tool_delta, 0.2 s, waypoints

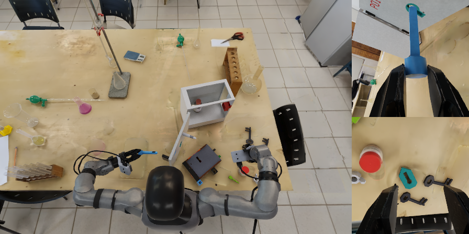R 323 859 233, 2 97 26, -20 -25 95, 49. L -187 876 241, 87 21 45, 6 85 -53, 22. Camera 1024, -1 90 44, 100 1 0

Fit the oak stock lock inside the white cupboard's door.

R500499500499501500502 L532454550518526555488
